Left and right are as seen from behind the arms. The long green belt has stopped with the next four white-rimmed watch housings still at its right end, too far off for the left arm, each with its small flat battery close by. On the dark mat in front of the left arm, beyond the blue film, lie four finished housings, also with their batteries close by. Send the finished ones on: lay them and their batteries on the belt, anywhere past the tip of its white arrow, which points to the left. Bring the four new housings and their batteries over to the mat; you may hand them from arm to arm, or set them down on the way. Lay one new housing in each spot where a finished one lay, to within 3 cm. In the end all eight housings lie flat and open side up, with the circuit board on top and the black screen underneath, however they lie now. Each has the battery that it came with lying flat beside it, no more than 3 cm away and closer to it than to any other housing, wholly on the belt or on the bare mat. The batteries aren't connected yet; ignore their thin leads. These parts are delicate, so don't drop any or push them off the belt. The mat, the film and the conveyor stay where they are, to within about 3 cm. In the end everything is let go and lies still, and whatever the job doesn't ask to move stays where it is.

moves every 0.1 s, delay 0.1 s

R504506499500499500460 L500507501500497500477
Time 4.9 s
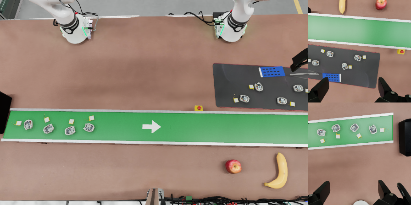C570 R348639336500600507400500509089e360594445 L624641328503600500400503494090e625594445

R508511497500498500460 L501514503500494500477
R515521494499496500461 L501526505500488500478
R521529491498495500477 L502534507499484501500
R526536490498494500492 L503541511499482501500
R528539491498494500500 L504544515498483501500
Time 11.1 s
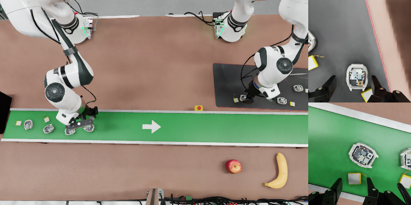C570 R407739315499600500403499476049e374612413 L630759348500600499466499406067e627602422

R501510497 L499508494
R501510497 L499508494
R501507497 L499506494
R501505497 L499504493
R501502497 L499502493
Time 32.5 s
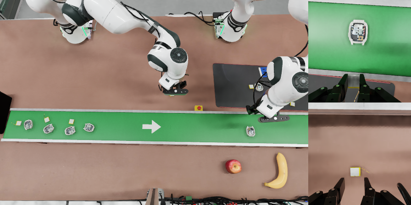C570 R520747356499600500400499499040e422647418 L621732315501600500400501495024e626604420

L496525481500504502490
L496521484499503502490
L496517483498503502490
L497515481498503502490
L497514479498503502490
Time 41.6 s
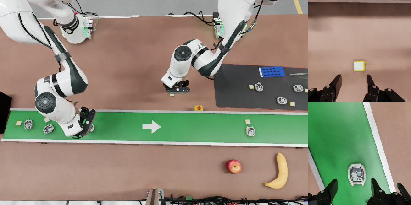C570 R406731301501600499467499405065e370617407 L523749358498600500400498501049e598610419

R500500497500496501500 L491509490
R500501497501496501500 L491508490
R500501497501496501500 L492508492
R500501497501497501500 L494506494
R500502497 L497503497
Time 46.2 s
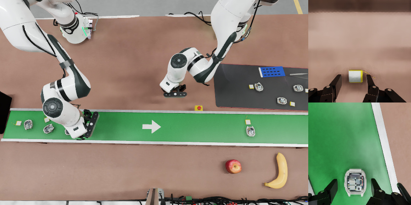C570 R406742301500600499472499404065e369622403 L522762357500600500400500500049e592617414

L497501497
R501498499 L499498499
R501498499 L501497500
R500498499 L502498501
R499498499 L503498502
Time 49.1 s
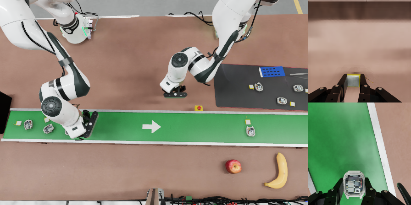C570 R406736300498600498471498404041e370620404 L522757354499600498400499502026e594615415

R540487520501513498490 L528475509503498500490
R543495523501513498490 L532482510503498500490
R543500524501514498490 L532486511503498500490
R540501525501514498490 L529489511503498501490
R542501526501515498490 L530490510503499502490
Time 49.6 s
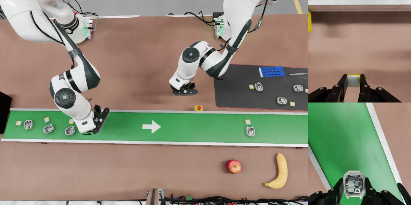C570 R421731306498600499459498409041e375618407 L535750354501600498400501501026e601608421

R543501526501515498490 L530490508503499502490
R541500525500514499490 L528491507502499502490
R541500525500514499490 L528491506501498502490
R542501526500515499490 L528492506501498503490
R539501524500515499490 L527493506501498503490
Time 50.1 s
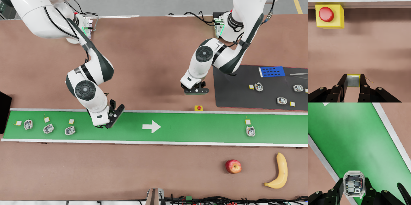C570 R437732313498600499445498416041e381618409 L549748355502600499400502501026e607604425

R539501524500515498490 L529493505501499503490
R540502523500515498490 L530494504501499503490
R539502521500514498490 L528494503
R541502521500514498490 L529494502
R543503520501515498490 L530494502
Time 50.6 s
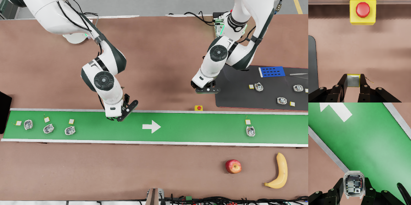C570 R452732322498600499433498426041e387618411 L562748357501600500400501501026e611600429

R543503517501515498490 L529494501
R544504516501515498490 L530494501
R546506516501515499490 L531494500
R544507515501514499490 L529494500
R546507516501515499490 L530494500
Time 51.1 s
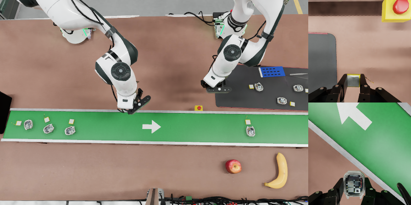C570 R467731330498600499423498437041e393619413 L576748357501600501400501502026e615598432

R546507516501515499490 L531494500499498502490
R544506514501515499490 L529494499499498502490
R545506515501515499490 L530494499499498502490
R546507515501515499490 L531494499
R544507514501514499490 L530494498
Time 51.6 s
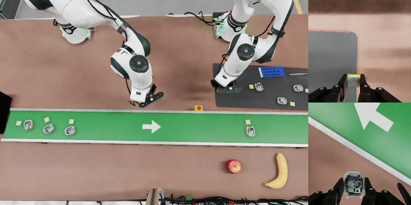C570 R482731337498600499414497449041e400623414 L589748358501600500400501501026e618597436

R546510515501514499490 L531495498
R547512515501515499490 L531495498499498502490
R545513514501515499490 L529496497499498502490
R545518514501515499490 L530497497499498502490
R544522513501515499490 L531497497499498502490
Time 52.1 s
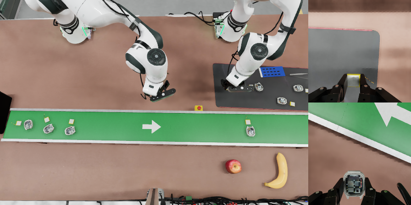C570 R498733345498600499407497463041e408629416 L603748358501600500400501501026e621596438

R542524512502514499490 L530498497
R540531511502515499490 L531499497499498502490
R538536510501515498490 L531501496
R535537508501515498490 L530501496
R531541507501515498490 L530507495
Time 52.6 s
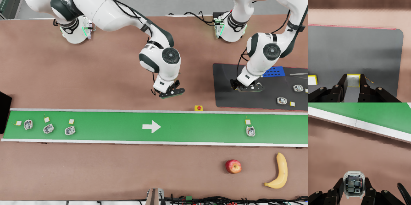C570 R511741351497600499403497477041e417639416 L616750359501600500400501500026e624596438

R528540504501516498490 L527512495
R523536502500515498490 L523516494
R518533499500513498490 L514521494
R514528498500511497490 L506524492
R511524497500509497490 L501525491
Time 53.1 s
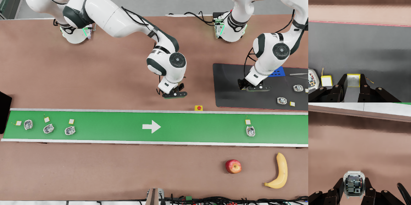C570 R517753354496600500400496491041e423650417 L627753360501600499400501500026e626596436

R510519497500508497490 L499523491
R509516499500506497490 L501519491
R509514501500505497490 L504516491
R509514503500504497490 L506514491
R509513503500504497490 L506512491
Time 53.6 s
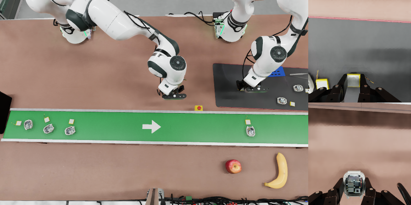C570 R518758354496600501400496496041e424654416 L627758361500600500400500500026e627598431

R508513504500504497490 L506511491
R507512505500504497490 L506511492
R506511503500504497490 L505509492
R505509502500504497490 L504508491
R504508501500504497490 L502507491
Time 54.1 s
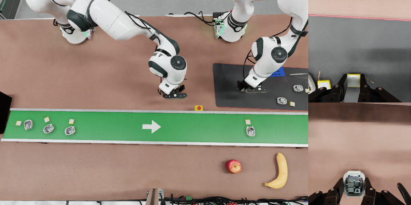C570 R519760356497600501400497496041e424654417 L629760361500600500400500500026e627599430

R504508501500504498490 L501507491
R503508501500503498490 L501507491
R503508501500503498490 L501507491
R503507501500503498490 L501506491
R502505500 L500505491
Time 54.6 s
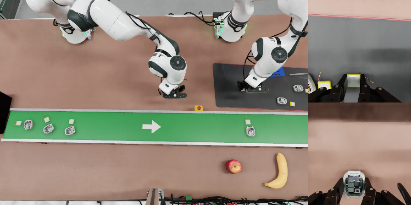C570 R519761356498600501400498498041e424655417 L629761361500600499400500500026e628599429

R501502500 L499503493
L499501495
L499499498
L499498500
L499498502
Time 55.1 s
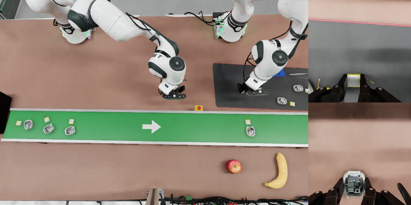C570 R520762356499600501400499500041e425655417 L629762359499600499400499499026e628601426

L499498502
L499498502
L499498502
L499498502
L499498502
L499498502
L499498502
L500498502
L500498502
L501498502
L501498502
R500500500500500500517 L500498501500500500514
R499500500500500500517 L500498501500500500514
R499500500500500500517 L500498501500500500514
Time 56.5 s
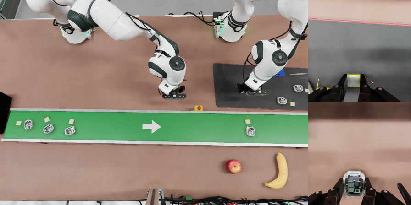C570 R520762356499600501400499500043e425655417 L629762359499600500400499499030e628601426

R499500501500500500513 L500498501500500500506
L500498501
hold
hold
hold
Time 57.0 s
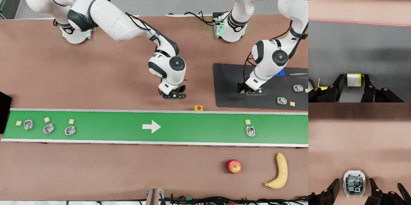C570 R520762356499600500400499500058e425655417 L629761359499600500400499499040e628600427

hold
hold
hold
R500493500 L500497500
R500486500 L500494500
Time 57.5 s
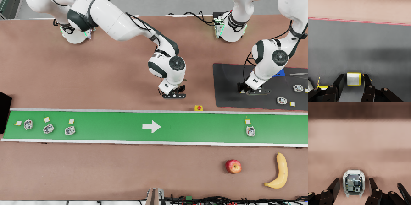C570 R520762356499600501400499500058e424654417 L629762359499600500400499499040e628600427

R500475499 L500491500
R499467500 L500490500
R497462502 L499489500
R495461503 L499489500
R494473504 L499489501
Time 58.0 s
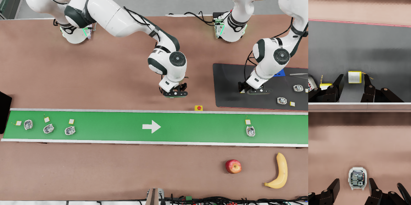C570 R521752355501600499400501500058e424650418 L629759359499600500400499499040e627599429

R494485504 L499489501
R495496504 L500490501500505500500
R495502504 L501490501500509500500
R496503503 L503491502500516500510
R498502502 L505492503500520501510
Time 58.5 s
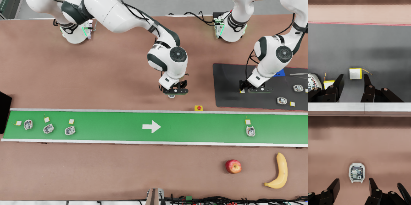C570 R520747356500600499400500500058e422646419 L629755359499600500400499505040e627597433

R499500500 L507493503500523501509
L509494504500525500500
R502499499 L511495504500525500500
R502499498 L510495504500526500500
R502499498 L511496504500526500500
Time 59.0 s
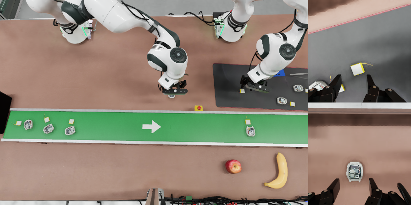C570 R519747356499600500400499500058e422646419 L631753361499600500406499535050e627596436

R502499499 L511496504500526499500
R502500499 L510497504500526499500
R502501500 L510497504500526499500
R502501500 L511497504500526499500
R502502501 L512497504500526499500
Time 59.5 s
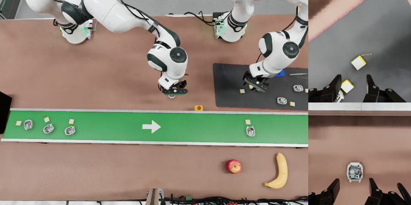C570 R519746356499600500400499500058e422646418 L634752362498600501423498564050e628595438

R502502500 L513498504500526499500
R501502500 L513498504500526499500
L513498504500527499500
L513498504500527499500
L514498504500527499500
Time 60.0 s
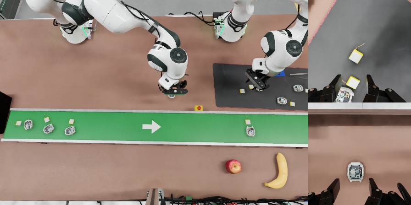C570 R520747356499600501400499500058e423646418 L637751364498600501449498586050e629595439

L514498504500526499500
L512499503500518499500
L512499503500518499500
L512499503500520499500
L514499504500520499500
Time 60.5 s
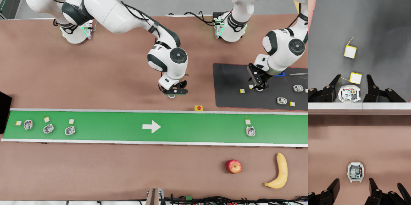C570 R520747356499600501400499500058e423646418 L640751365498600501476498597050e629595440

L515499504500518499500
L513499503500512499500
L510499502500507499500
L508499500500503499500
L507499500
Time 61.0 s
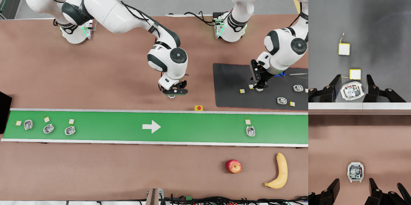C570 R520747356499600501400499500058e423646418 L642751367498600502494498600050e629595441

L507499500
L507499500
L506499500
L504499499
L502500499
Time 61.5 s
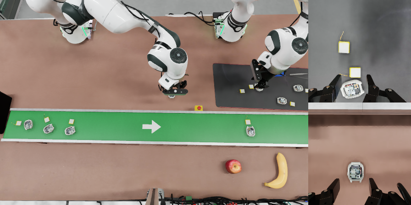C570 R520747356499600501400499500058e423646418 L643751367499600501494498600050e630595441

hold
hold
hold
hold
hold
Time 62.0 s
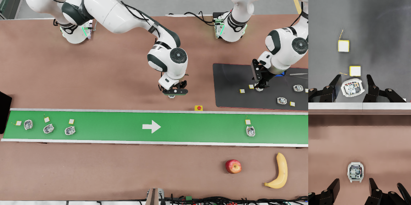C570 R520747356499600501400499500058e423646418 L644751367499600502495498600050e630595441

hold
L500507499
L501514500
L501520500
L500525499
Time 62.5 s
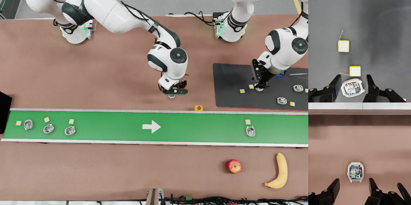C570 R520747356499600501400499500058e423646418 L644751367500600502495498600050e630595441

L500528498
L500524498
L500523497
L501520496
L501520496
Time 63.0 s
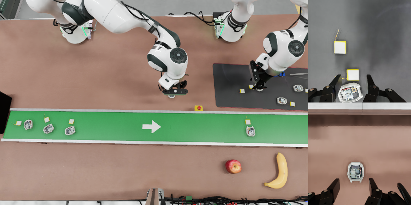C570 R520747356499600501400499500058e423646418 L643756368499600502495498600050e631596436

L501519495
L502519495
L502519495
L502517495
L502515495
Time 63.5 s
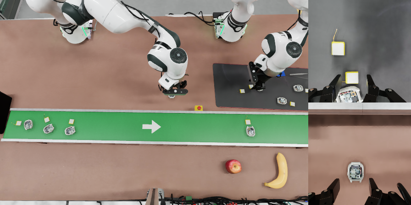C570 R520747356499600501400499500058e423646418 L643759368499600502495498600050e632597434

L502513494
L503511494
L503511494
L503510495
L503508496
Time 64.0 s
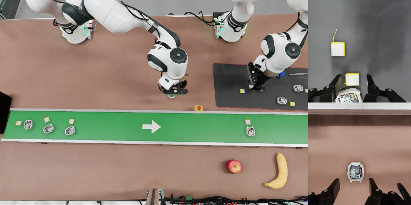C570 R520747356499600501400499500058e423646418 L643760368499600502495498600050e632598432

L502505497
L502501499
hold
L500497501
L499497501
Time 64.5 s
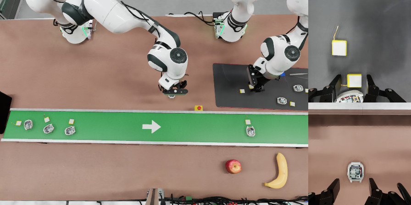C570 R520747356499600501400499500058e423646418 L644763366499600502494498600050e633600428

L499497501
L498497501
L498497501
L499497501
L499497501
L499497501
L499497501499501499460
L499497501499501499460
L499497502499500500460
L499498503500500500470
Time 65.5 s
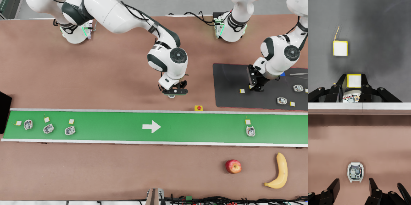C570 R520747356499600501400499500058e422646418 L644762366500600501495499600028e633600429

L500499504500500500474
L500500504500500500474
L500500503500500500474
hold
hold
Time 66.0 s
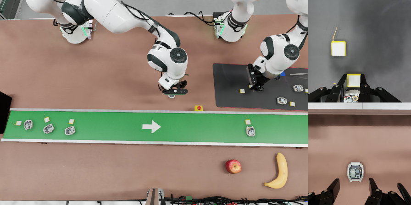C570 R520747356499600501400499500058e422646418 L644762367500600501495499600026e633599430

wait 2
L500493499
L500486499
L500475496500495500490
L500467495501491500490
L499464488501484501490
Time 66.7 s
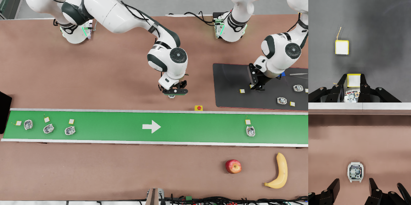C570 R520747356499600501400499500058e422646418 L644759366500600500493500600026e632598432

L498464479501479501490
L497469470501475501490
L496474464501474502490
L495479460502473502490
L495482458502473503490
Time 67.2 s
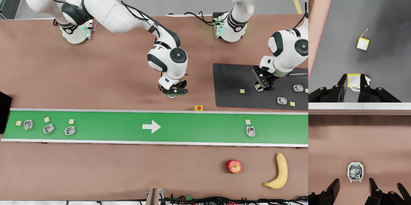C570 R520747356499600501400499500058e422646418 L645746359502600499467501594026e630595441

L495484457502473503490
L495487455502473503490
L495490454502473503490
L495494453502473504490
L495497451503473504490
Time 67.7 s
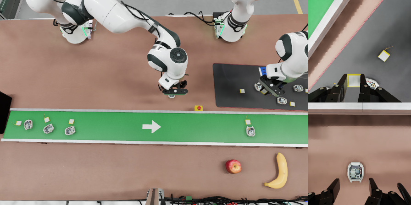C570 R520747356499600501400499500058e422646418 L646736346502600498437503578026e629595439

L495499451503473504490
L495501449503473504490
L495502448503473504490
L495504448503473504490
L495506447503473504490
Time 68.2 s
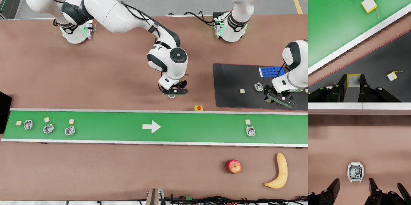C570 R520747356499600501400499500058e422646418 L646731332502600498414503552026e630598433

L494508447503473504490
L494511446503473504490
L494515447503473504490
L494519450502475504490
L494521459502481504490
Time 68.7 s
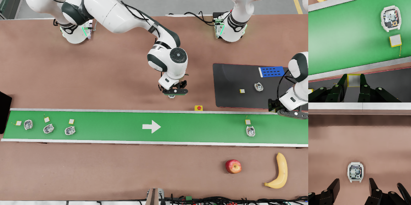C570 R520747356499600501400499500058e422646418 L646729317502600498402503520026e631602423

L493526469503485504490
L493529477503488504490
L493529482503490504490
L493526484503492503490
L493525486502495503490
